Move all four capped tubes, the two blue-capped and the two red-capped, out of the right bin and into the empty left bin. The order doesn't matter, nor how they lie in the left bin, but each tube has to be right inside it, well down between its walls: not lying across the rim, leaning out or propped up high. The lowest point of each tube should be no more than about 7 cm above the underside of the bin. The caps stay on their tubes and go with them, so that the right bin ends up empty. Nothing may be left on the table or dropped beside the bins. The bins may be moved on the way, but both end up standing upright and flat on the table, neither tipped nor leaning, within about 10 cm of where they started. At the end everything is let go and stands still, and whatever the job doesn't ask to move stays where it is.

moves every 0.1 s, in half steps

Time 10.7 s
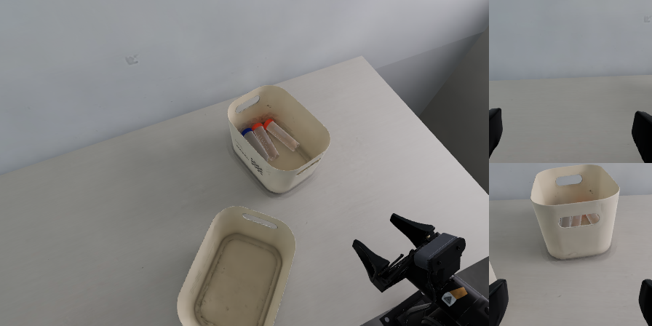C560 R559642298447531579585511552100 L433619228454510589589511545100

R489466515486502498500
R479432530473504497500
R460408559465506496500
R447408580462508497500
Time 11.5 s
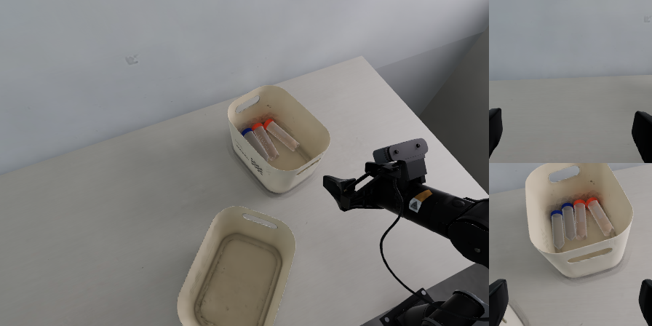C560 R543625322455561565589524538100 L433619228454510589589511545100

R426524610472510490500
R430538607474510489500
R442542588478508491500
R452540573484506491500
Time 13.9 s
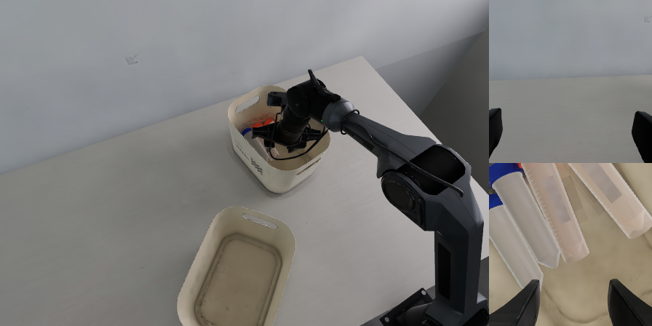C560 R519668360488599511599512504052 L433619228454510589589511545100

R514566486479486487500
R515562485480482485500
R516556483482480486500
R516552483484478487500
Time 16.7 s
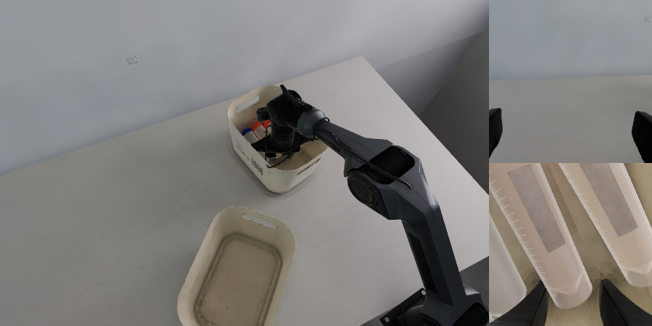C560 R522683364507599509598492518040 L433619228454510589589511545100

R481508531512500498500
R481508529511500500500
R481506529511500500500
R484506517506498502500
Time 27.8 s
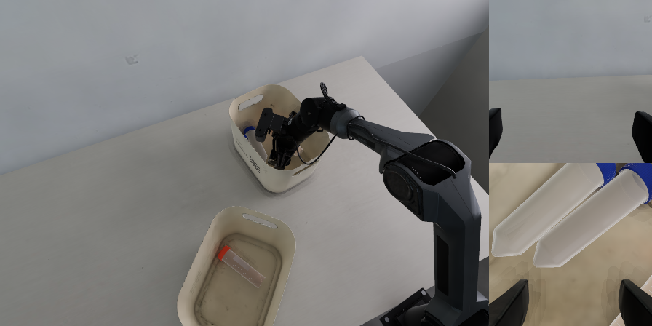C560 R518678364470594517531493595069 L433619228454510589589511545100

R498522495497508501500
R497508492
R495504491
R498504490
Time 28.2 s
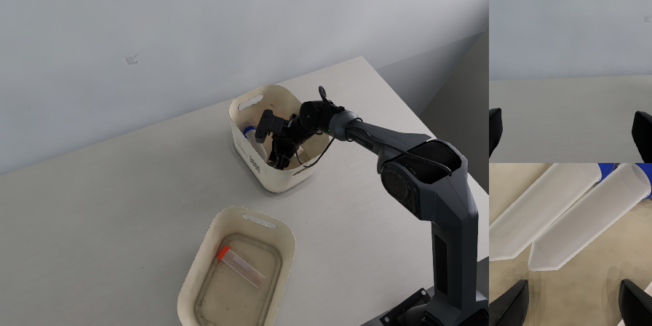C560 R518680365470594517533493594069 L433619228454510589589511545100

R498502490
R497502492
R498500495
hold
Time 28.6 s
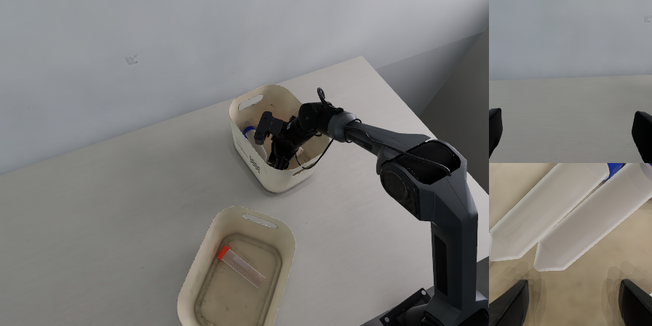C560 R517681363470594516533494594069 L433619228454510589589511545100

hold
R499496502
R499496502
R499496502
R499496502
R499496502
R499496502
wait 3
R493500506499500502500
R485502511498500504500
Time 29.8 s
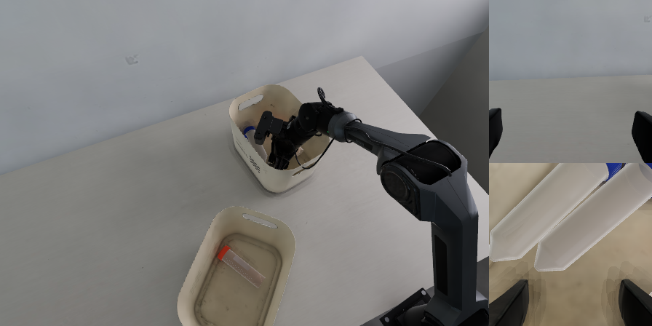C560 R517680364470594517533494594069 L433619228454510589589511545100

R479506513498500506500
R481516509495500507500
R487520499495498502500
R495518496494498500500
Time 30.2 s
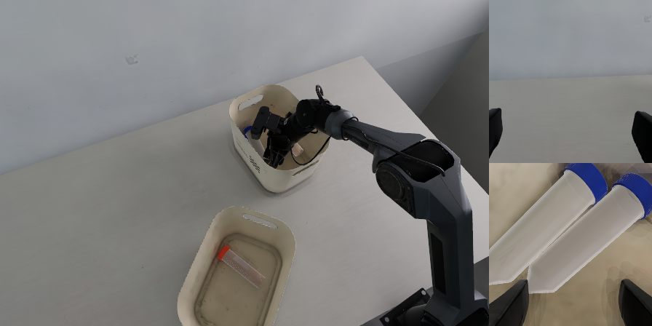C560 R514679367466592518535495594069 L433619228454510589589511545100

R506514496499498493490
R514514493503498488490
R520512493506498485484
R526512496509498484489
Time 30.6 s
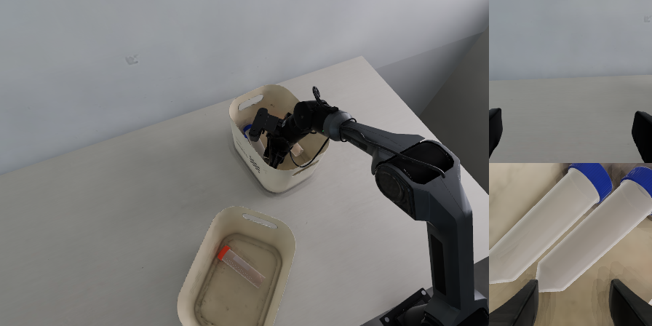C560 R514680366469593519534493594054 L433619228454510589589511545100

R529510499513498484484
R530510502515500485489
R530510502515500485484
R528510501515498485489
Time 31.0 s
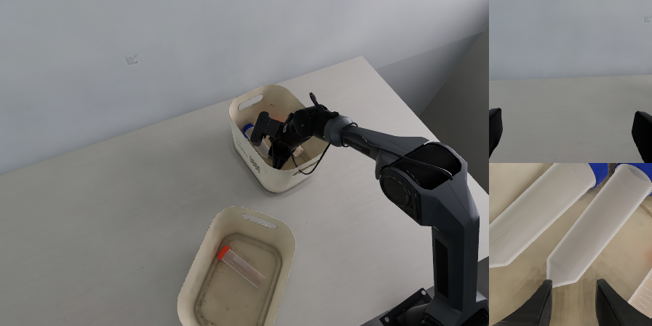C560 R517679366475593526533483593034 L433619228454510589589511545100

R517514501498504484510
R506520502479510483515
R501520498465518479524
R504520491460520477517
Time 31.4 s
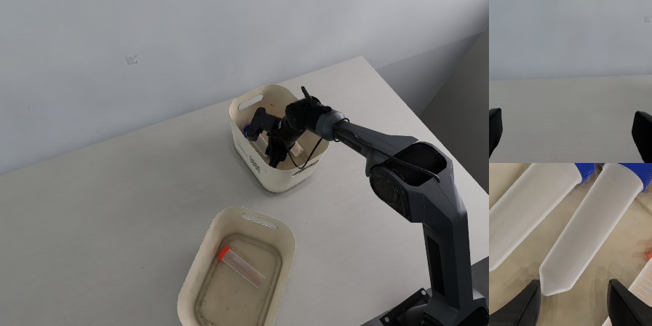C560 R517680368484597520538487591055 L433619228454510589589511545100

R502520496470514483508
R498520506480506490500
R492520514489502495500
R489518517492500499500
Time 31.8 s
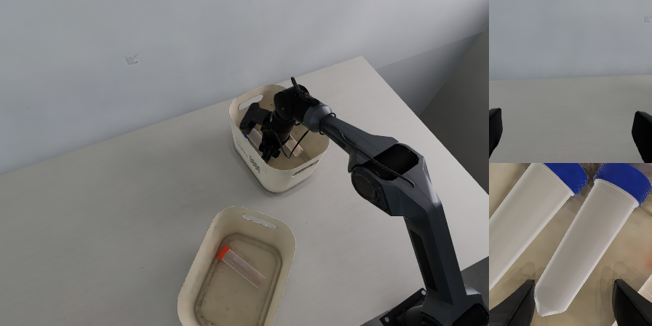C560 R515681369488599513542493591059 L433619228454510589589511545100

R488518514492498499500
R488518514493498501500
R497516507494502498486
R506516502496506494486
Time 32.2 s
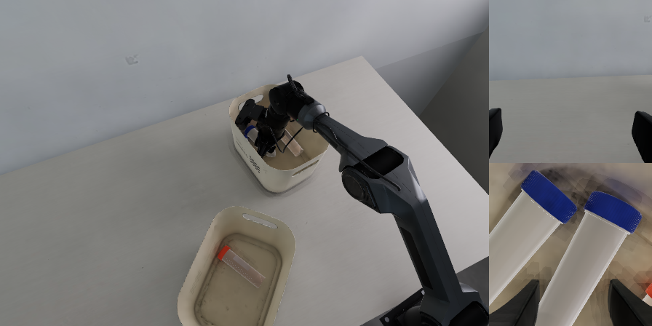C560 R512681373487598511542495590050 L433619228454510589589511545100

R510514498497510492477
R512514498498510490484
R512514498498506490462
R510516496497502492468
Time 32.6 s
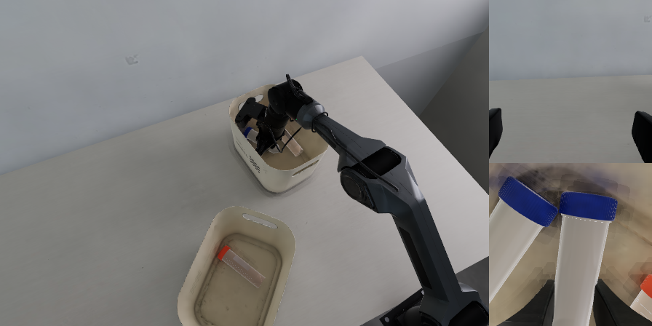C560 R512681373489599512547494588030 L433619228454510589589511545100

R511516494497500492471
R511516494498500495471
R509516493498500495471
R509516495496500494490
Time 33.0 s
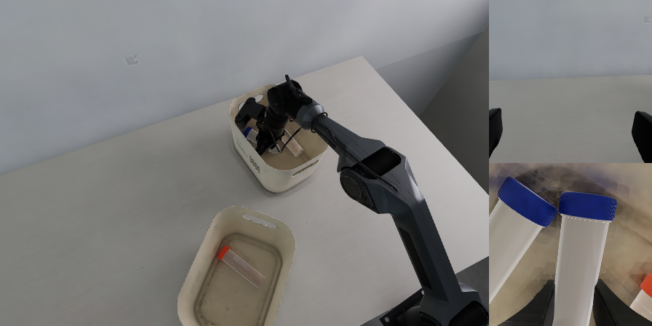C560 R512681373490599513547494588030 L433619228454510589589511545100

R509514495498500495490
R509512495
R506512496
R505512493
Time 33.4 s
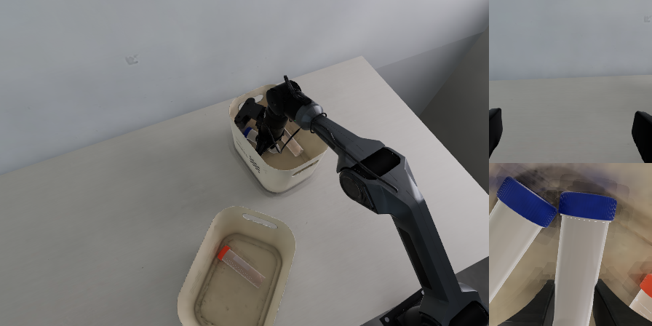C560 R512681373490599513547493588030 L433619228454510589589511545100

R503512493
R504510495
R504510495
R505486493498498499490
R505462489502496501490
R508436480503498503490
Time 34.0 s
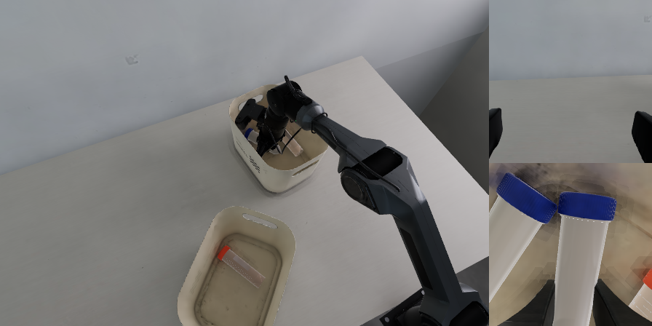C560 R514681371492599512547493588030 L433619228454510589589511545100

R508410475504500506490
R504378469507506514490
R500358463509512519490
R497346445506520526490
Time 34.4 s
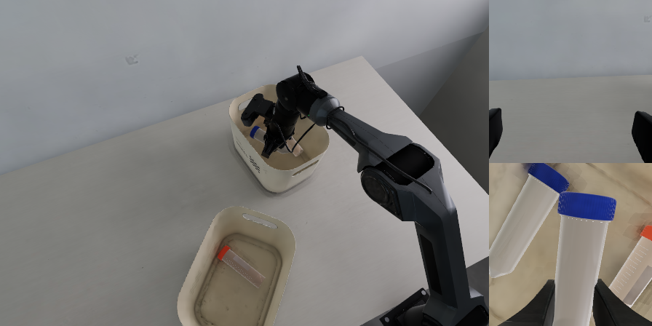C560 R517669365491599511548494587030 L433619228454510589589511545100

R493342432504526532490
R487346412503524534490
R481354401503520534490
R468374385500506530490
